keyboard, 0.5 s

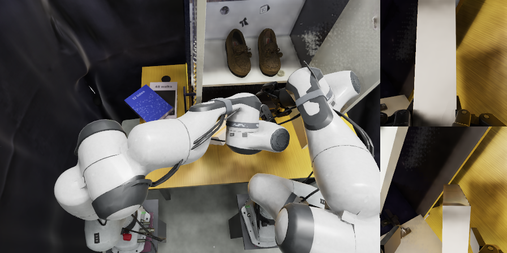R 290 786 530, -50 80 34, 51 59 -63, 86. L 185 852 462, -16 80 58, 52 57 -64, 44. Camera 1118, -2 88 47, 100 2 0

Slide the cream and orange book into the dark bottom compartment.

R> d1 f9 s1 q1 x1 L> a1 f2 w1 x38
